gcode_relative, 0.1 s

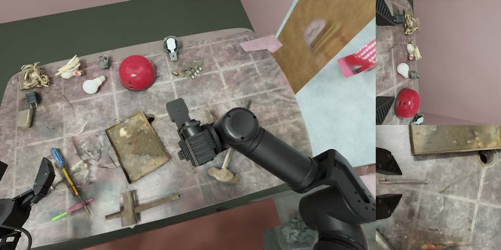R 417 -201 98, 12 4 -99, 20 -98 -2, 33. L 481 228 246, 95 -16 -26, -16 -99 2, 108. Camera 275 -156 774, 33 -8 -94, -24 -97 0

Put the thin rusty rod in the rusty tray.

T1 G91 G1 X-0.7 Y1.7 Z-8.6 A-0.4 B1.2 C-0.1 S32.7
